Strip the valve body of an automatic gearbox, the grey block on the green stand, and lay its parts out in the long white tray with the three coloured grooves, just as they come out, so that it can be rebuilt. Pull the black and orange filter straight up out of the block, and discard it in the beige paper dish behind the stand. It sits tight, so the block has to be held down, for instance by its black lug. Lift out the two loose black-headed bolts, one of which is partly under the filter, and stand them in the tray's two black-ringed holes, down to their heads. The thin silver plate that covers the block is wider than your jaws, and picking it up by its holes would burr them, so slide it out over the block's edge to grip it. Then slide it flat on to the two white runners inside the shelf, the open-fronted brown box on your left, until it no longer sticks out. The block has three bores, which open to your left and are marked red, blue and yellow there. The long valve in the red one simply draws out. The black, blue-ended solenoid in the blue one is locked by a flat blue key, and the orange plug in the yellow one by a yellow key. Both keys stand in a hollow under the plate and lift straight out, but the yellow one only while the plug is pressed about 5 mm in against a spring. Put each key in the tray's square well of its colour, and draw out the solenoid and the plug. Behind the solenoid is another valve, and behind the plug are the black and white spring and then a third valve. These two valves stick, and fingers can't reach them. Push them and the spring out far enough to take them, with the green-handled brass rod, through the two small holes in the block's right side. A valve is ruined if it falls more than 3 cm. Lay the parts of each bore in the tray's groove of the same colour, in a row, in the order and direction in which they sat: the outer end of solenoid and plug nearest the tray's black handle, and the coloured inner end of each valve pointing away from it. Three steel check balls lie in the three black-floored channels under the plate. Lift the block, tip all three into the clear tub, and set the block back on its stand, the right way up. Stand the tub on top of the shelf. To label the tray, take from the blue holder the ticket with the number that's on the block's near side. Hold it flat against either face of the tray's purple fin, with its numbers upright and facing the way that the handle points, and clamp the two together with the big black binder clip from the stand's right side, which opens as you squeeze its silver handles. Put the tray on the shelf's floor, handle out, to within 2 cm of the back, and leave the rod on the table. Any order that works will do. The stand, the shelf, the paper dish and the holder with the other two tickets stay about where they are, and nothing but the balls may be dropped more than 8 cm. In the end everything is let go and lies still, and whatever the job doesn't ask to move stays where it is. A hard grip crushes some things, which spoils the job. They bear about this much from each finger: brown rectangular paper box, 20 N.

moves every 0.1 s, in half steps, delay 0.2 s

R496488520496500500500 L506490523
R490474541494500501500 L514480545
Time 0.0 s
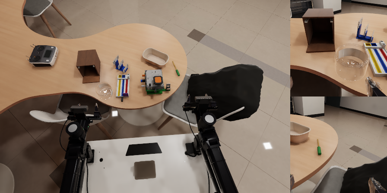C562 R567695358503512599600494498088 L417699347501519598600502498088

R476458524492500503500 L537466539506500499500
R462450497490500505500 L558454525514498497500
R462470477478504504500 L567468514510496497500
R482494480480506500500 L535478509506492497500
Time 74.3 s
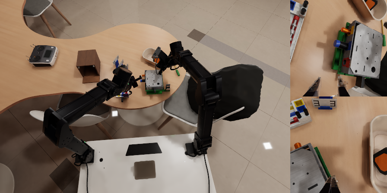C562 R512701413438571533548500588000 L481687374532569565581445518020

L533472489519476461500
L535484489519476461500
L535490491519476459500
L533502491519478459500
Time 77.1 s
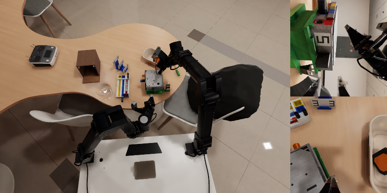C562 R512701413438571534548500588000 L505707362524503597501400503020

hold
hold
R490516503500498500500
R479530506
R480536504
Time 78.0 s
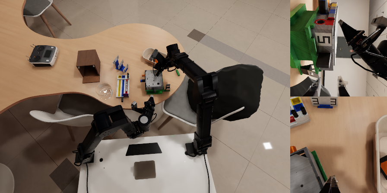C562 R508708414438571533547500588000 L505707362524503597501400503020

R501502462
R501504460
R503506460
R503506460
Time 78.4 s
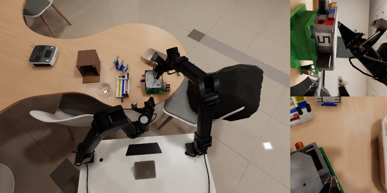C562 R508708409437570535547499588000 L505707362524503597501400503020

R503508462
R502508472
R504510482
R503510488
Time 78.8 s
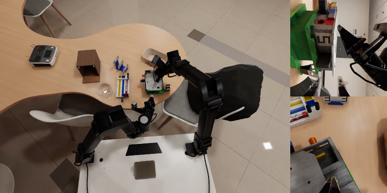C562 R508707405437570535547498588000 L505707362524503597501400503020

R503510488
R509492489
R513476489
R537466485498496502500
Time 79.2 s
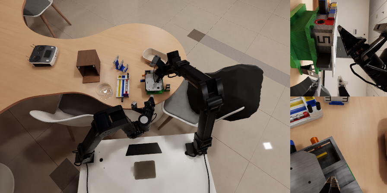C562 R508707404438570534547499588000 L505707362524503597501400503020

R558460483502494504500
R551468486504494504500
R550476480502492504500
R554478474502490504500
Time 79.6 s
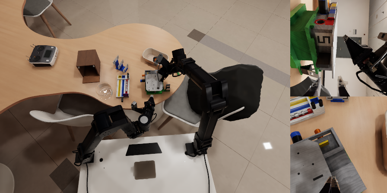C562 R517701402437570534547500588000 L505707362524503597501400503020

R567474472503490506500
R571474472503490506500
R565474469503488506500
R557476471503488506500
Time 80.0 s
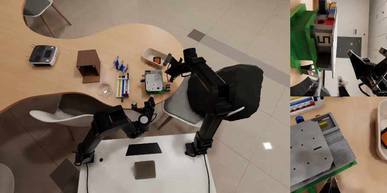C562 R529698398434569531544501590000 L505707362524503597501400503020

R536480479504490504500
R527482484504492504500
R525480484503492506500
R527480484503494506500
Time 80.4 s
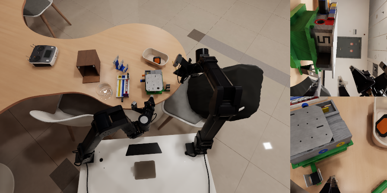C562 R538695394432567529540501592000 L505707362524503597501400503020

R525482488504494504500
R517484489504494504500
R509486493502496504500
R507488493502496504500
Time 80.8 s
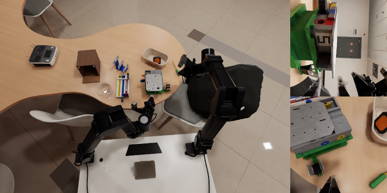C562 R543694392431567529538500592000 L505707362524503597501400503020

R508488495502496504500
R511488493502496504500
R511490493501496506500
R509492493501496506500
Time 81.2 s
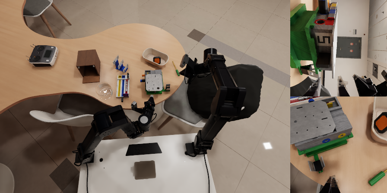C562 R546692391430566528537500593000 L505707362524503597501400503020

R504494496
R498494498
R496494498
R496494498
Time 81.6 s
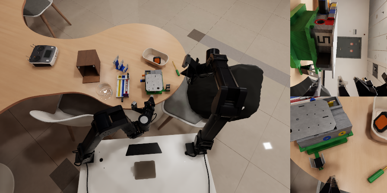C562 R547692391430566528537500593000 L505707362524503597501400503020

R496494498
R496494498
R498496500
hold
hold
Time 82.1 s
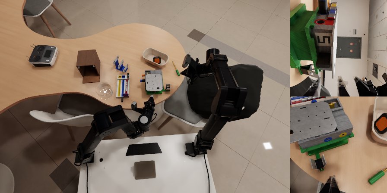C562 R546691391429565527536500593000 L505707362524503597501400503020

hold
hold
L491500515502500498500
L479500532504502496500
L480498542506504499500
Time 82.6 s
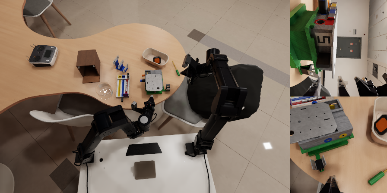C562 R546691391428564527536500593000 L505707362524502597501400502020

L487498539506506499500
L496498526504506498500
L504498520
L506498521
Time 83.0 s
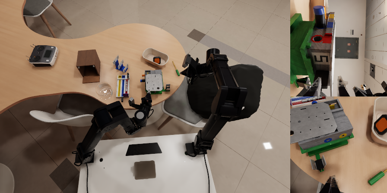C562 R546691391428564527536500593000 L501708370525499597499400499020

L508500519
L505504514
L505504512
L505504512
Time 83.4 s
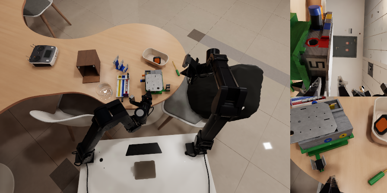C562 R546691391428564527536500593000 L502707373525498597498400499020

L507502515
L507502513
L505502508
L502504504
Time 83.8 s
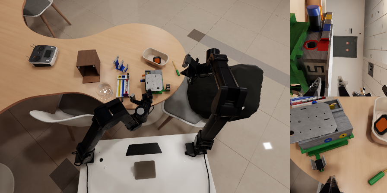C562 R546691391428564527536500593000 L503707375525498597499400499020

L502504502
hold
L502502500500502500481
L502502500500502500481
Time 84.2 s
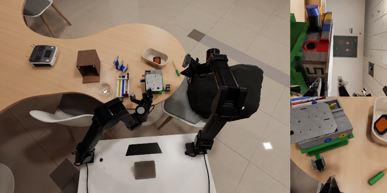C562 R546691391428564527536500593000 L503707375526499597499400499020

L500502500500502500493
hold
hold
hold
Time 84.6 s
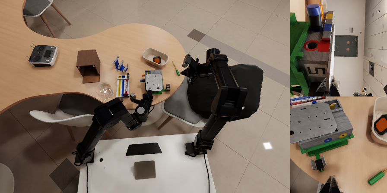C562 R546691391428564527536500593000 L503707375526499596499400499003

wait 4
L498482496
L499466492
L470458495
L444456499500496498499
